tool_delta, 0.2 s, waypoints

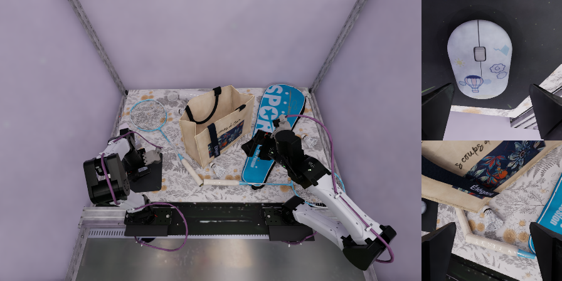R 148 725 396, -42 48 77, 85 52 14, 83. L -394 935 377, 1 100 -5, 37 -5 -93, 83. Camera 976, -2 86 51, 100 3 0

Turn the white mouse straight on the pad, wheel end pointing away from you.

R500500500 L501490520503500501501
